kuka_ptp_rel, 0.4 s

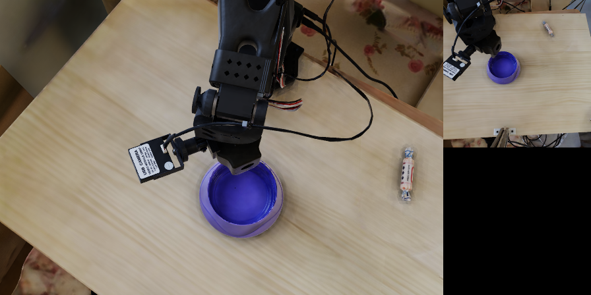R joints -21 -31 45 76 -142, 116 42 54, -2 -1 -100, 53 85 -2, 29. Camera 252 123 593, -23 -16 -96, -56 83 0

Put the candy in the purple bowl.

PTP_REL {A1 -26.65, A2 1.73, A3 -3.85, A4 1.80, A5 -2.68}
GRIP(30.2)
